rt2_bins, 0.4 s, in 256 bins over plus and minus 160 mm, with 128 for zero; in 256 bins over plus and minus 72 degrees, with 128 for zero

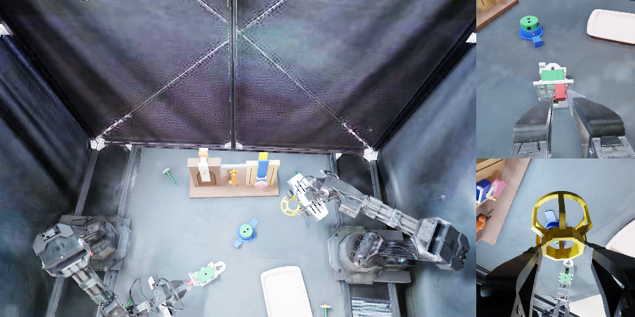R 116 -215 218, 6 27 -96, -77 -60 -22, 43. L -139 125 98, 52 -75 -41, -82 -57 0, 11. Camera -240 -37 1267, 44 1 -90, 4 -100 1

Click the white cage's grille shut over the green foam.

0 128 128 128 128 128 128 255 141 105 142 165 156 133 232
